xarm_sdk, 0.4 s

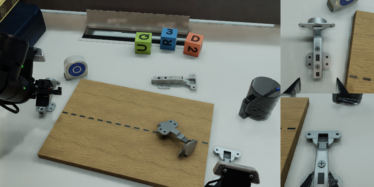R 291 -211 17, 92 -12 -37, -12 -99 0, 16. L 428 248 80, 58 1 -82, 4 -100 1, 40. Camera -29 -67 613, 68 9 -73, 13 -99 0
right.set_servo_cartesian([290.9, -211.5, 16.6, 179.9, -68.5, -7.1])
right.set_gripper_position(154)
left.set_servo_cartesian([428.3, 247.7, 80.0, 179.2, -35.3, 2.8])
left.set_gripper_position(383)

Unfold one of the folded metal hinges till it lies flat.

right.set_servo_cartesian([288.9, -214.8, 14.7, 176.5, -68.0, -4.5])
right.set_gripper_position(0)
left.set_servo_cartesian([427.3, 249.6, 80.1, 180.1, -34.9, 2.8])
left.set_gripper_position(386)
